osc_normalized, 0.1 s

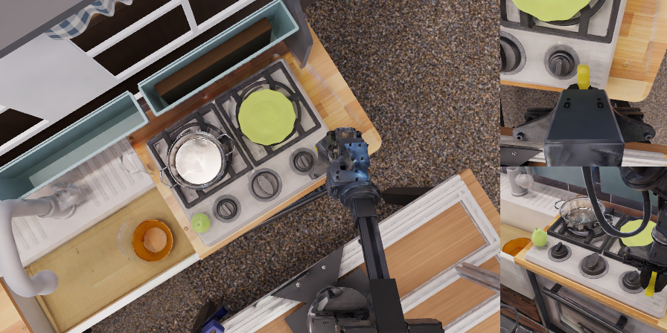R 228 -123 52, -1 2 -100, 16 -99 -2, 12. Camera 255 13 874, 4 -2 -100, -51 -86 0

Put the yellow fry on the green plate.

[0.010, 0.007, -0.008, 0.003, 0.005, 0.008, 1.00]
